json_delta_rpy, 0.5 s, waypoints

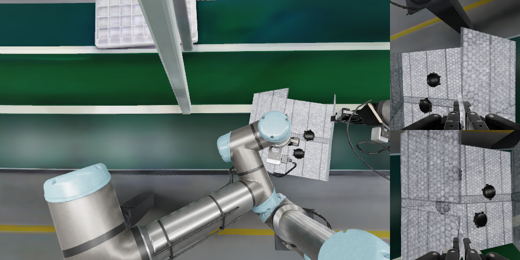R 440 -494 169, 5 35 -93, 20 91 36, 8. L 356 -285 168, -5 -35 -93, 20 91 -36, 9. Camera 294 2 993, 13 3 -99, 0 -100 -3

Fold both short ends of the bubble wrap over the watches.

{"right": {"position": {"x": 12.0, "y": 66.6, "z": -96.3}, "rotation": {"roll": 4.8, "pitch": -1.4, "yaw": -0.5}, "grip": 0.00}, "left": {"position": {"x": -14.1, "y": -66.7, "z": -95.7}, "rotation": {"roll": -4.4, "pitch": 1.9, "yaw": -0.9}, "grip": 0.00}}
